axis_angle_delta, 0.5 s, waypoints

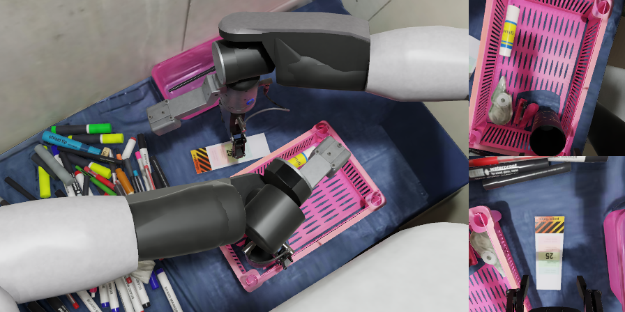R 421 -131 87, 2 5 -100, 95 -30 0, 66. L 216 -63 122, 0 0 -100, -97 -25 0, 67. Camera 124 51 900, 30 -19 -94, -54 -84 0

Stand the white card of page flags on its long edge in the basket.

right position: 0.8 3.4 -1.5; rotation: -0.96 0.27 0.05 2.4; gripper: 6.6
left rotation: 0.46 0.77 -0.44 0.1; gripper: 6.7
